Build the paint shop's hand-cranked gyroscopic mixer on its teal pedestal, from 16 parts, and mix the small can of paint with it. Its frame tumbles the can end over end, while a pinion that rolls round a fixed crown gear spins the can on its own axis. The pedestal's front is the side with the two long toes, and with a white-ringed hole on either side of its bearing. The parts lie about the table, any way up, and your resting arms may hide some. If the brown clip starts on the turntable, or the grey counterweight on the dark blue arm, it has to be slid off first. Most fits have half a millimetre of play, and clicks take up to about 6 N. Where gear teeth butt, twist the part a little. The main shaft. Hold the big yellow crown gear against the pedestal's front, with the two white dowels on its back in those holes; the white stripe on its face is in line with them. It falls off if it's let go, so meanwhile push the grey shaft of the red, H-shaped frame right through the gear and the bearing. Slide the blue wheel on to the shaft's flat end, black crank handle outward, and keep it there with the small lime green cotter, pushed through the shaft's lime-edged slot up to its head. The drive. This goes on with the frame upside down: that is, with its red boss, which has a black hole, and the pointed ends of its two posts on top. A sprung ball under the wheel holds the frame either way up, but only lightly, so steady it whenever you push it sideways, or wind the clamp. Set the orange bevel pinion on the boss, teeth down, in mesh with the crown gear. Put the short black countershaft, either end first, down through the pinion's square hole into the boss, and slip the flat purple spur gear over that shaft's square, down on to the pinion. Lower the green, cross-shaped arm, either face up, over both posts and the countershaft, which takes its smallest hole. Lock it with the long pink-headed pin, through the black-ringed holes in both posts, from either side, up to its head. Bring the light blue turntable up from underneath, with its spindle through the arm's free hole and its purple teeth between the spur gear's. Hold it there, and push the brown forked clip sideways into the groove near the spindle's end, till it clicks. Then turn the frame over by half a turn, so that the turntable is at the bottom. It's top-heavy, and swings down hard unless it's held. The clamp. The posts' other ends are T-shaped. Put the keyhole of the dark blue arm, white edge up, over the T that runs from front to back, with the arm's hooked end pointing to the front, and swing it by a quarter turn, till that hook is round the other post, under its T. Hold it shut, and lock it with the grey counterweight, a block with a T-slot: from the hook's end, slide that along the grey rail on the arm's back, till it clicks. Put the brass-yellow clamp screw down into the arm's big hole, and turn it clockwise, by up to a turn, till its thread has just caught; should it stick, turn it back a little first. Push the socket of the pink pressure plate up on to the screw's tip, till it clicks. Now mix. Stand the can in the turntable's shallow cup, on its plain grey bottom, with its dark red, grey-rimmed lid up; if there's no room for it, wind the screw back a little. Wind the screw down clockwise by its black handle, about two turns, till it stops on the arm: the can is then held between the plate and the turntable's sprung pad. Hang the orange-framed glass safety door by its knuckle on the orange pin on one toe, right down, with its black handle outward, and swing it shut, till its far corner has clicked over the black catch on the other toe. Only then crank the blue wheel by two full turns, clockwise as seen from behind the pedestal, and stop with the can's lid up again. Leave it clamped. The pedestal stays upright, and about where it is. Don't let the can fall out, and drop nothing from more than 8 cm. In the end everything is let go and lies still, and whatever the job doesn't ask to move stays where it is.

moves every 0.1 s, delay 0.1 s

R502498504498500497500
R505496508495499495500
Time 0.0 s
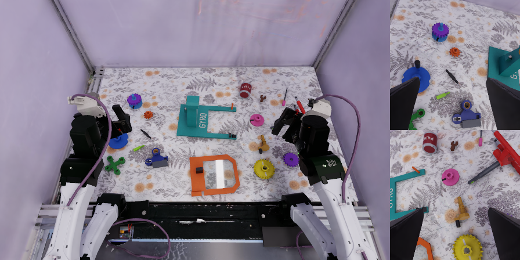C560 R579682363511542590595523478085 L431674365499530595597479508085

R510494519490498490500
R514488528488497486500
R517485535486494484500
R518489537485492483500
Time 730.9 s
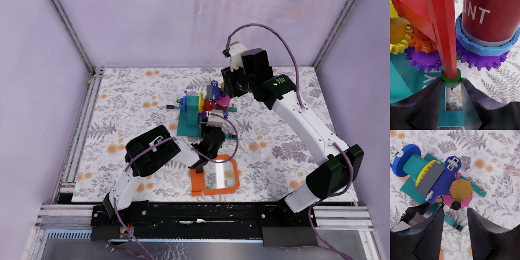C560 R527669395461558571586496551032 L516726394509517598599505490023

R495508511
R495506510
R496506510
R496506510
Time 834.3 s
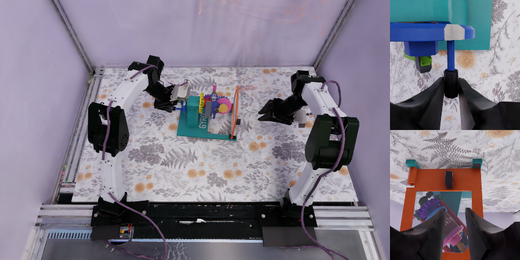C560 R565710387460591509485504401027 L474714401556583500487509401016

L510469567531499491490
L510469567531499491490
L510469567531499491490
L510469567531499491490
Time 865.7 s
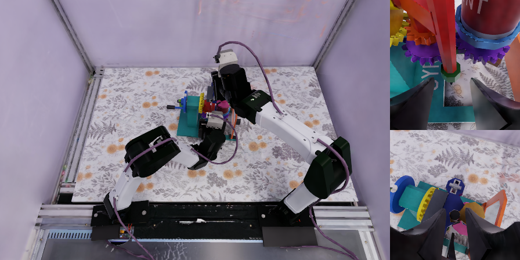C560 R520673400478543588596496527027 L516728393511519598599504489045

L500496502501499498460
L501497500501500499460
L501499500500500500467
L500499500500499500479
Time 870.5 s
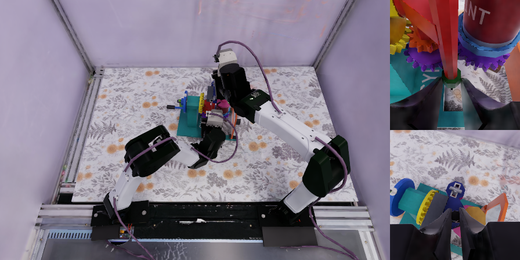C560 R519674402477543588596496527012 L516727394510519598599503489023

R508491517503505501500
R508491517504505501500
R508491517503505501500
R508491517503505501500
R508491516503505501500
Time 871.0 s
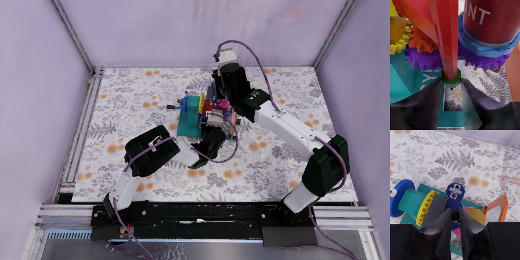C560 R519674403477542588596496527012 L516727394510519598599503489023

R508492511503504500500
R507492508503504500500
R507492507503503500500
R507492506503503500500
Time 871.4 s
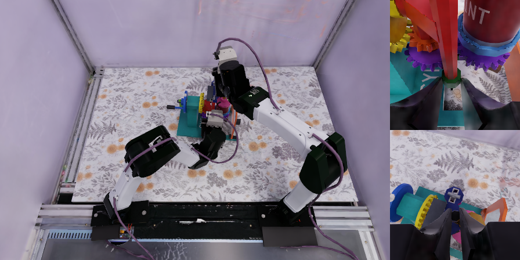C560 R519674404478543588596496526012 L516727393509518598599503490023

R507492505503503500500
R506492505503503500500
R507492505503503500500
R506492505503503500500
R506492505503503500500
R506492505503503500500
R506492505503503500500
R506492505503503500500
R506493505503503500500
R506493505503503500526
R505493504503503500526
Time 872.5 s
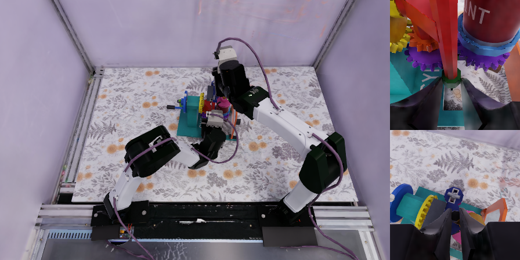C560 R520674405478542588597496526017 L516726393509518598599503490023

R503496503502502500521
R493504495
R483514487495493500500
R473521481492489499500
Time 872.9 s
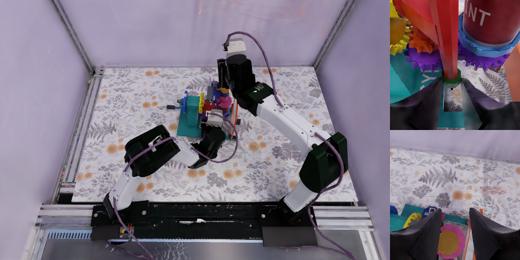C560 R528667411490534593599495513038 L516727394510519598599503489023

R471522479491487500500
R470522479491487500500
R470522479491487500500
R470522479491487500500
R470522479491487500500
R473522481491488500500
R477521483492489500500
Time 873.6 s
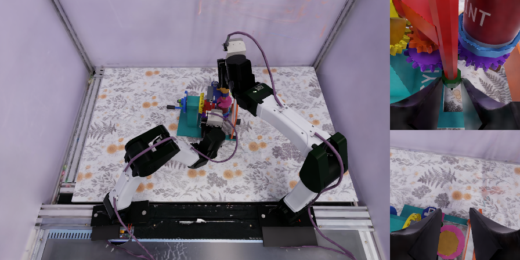C560 R525668409487536593599494516038 L516727394510519598599503489023

R484518487493492500500
R492514493495495500500
R498512496497498500500
R500508498
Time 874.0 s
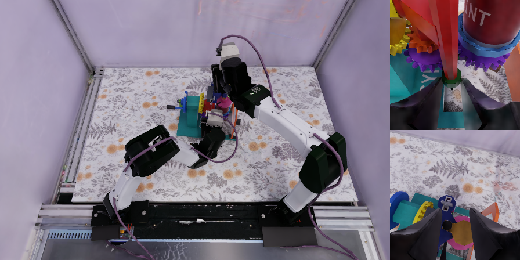C560 R521672406480541589597496524038 L516727394510519598599503489023

R501504500
R501497501
R500495502
R500495502
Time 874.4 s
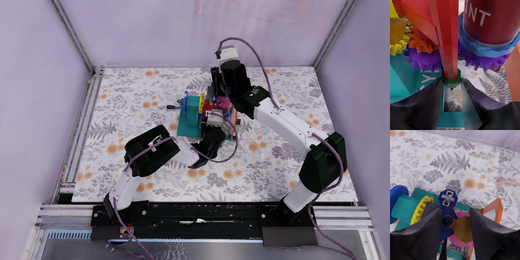C560 R521674405480542588597496524038 L516727394510519598599503489023

R501495502
R501495502
R501495502
R500495502
R500495502
R501496501
R501496501
R500491494500500500500
R498486486
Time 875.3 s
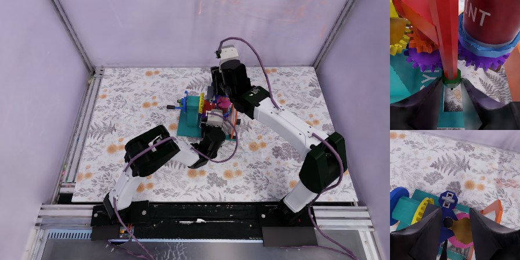C560 R521673406480541589597496524038 L516727394510519598599503489023

R500476479
R503466473
R507461474
R510464477500500501500
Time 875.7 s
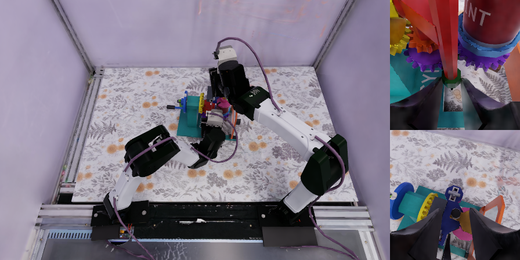C560 R520668401479541589597496525038 L516727394510519598599503489023

R509478483
R507492489
R504500492497500498500
R503500494
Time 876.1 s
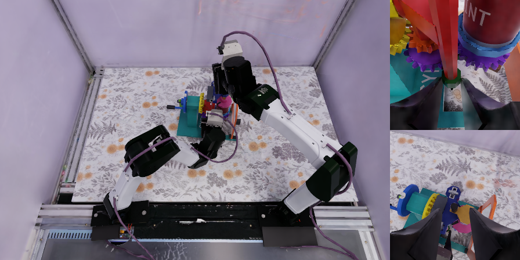C560 R521663398479540589597496525038 L516727394510519598599503489023

R502499495
R502498495
R502497496
R501496497
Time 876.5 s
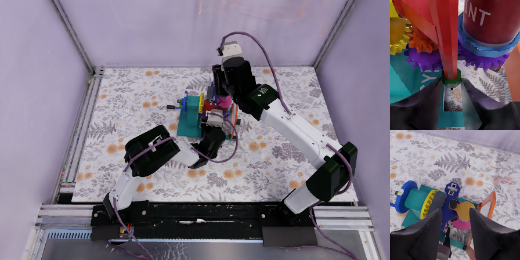C560 R522663397479542588597496525038 L516727394510519598599503489023

R501495498
R501496499
R501497499
R500497500
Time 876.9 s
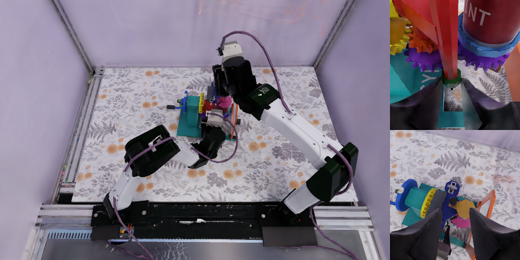C560 R522663397479542588597496525038 L516727394510519598599503489023

hold
hold
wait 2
R511499497 L500500500500500500523
R523498494 L500500500500500500523
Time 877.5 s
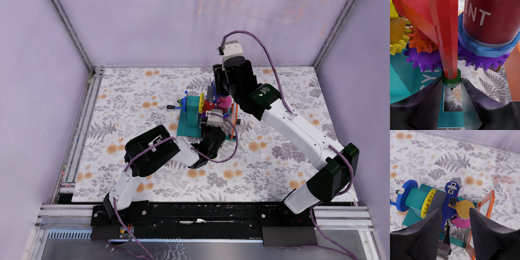C560 R522662397479542588597496525038 L516727394510519598599503489023

R536497489 L500500500500500500521
R545501484 L503503499499503500500
R543508485497499497500 L505505498498505501500
R540514484496497496500 L506505498498505501500
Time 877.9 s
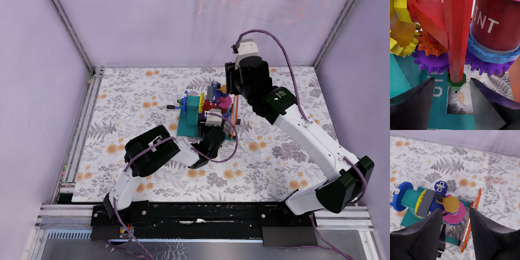C560 R532656393480537591598499522038 L515725394506516598600502493044

R538518484495496495500 L505506498498505501500
R535521486494496495500 L503505498498504501500
R531519487494496495500 L502502494498503502500
R525518488494495495500 L500499489498501502500
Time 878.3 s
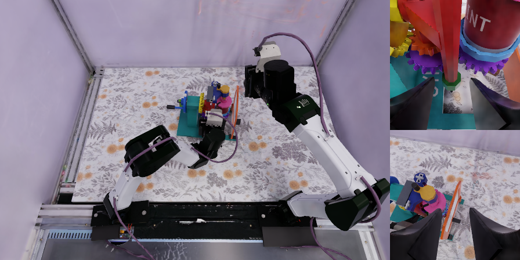C560 R547653388482536592598498520038 L516726394510517598599501489044

R514521492494495495500 L498492481498500503500
R506524496493495495500 L495484474
R499524499494495496500 L496476468
R498525501494496496500 L495474469
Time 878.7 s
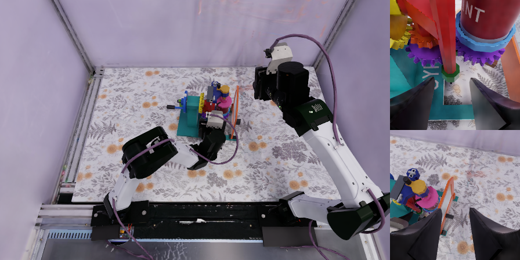C560 R550653385481536591598498522038 L517723389512519597599503487044

R500524502494497496500 L492480474
R500521502495497497500 L490488480499497502500
R500517502496498497500 L489494483499496503500
R500512502497498498500 L490498488499497503500
